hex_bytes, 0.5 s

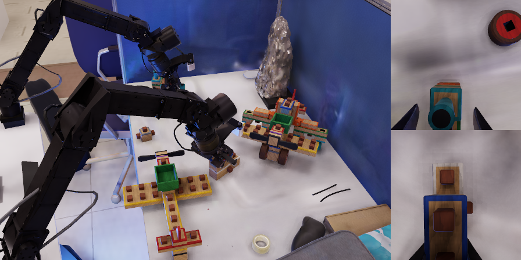R 61 689 717, 28 92 26, 68 -1 -73, 31. L -53 664 1043, 49 87 2, 4 0 -100, 54. Camera 740, 0 63 78, 100 0 0

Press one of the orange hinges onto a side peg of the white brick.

800800800800800800FFF7E680489E800800800678
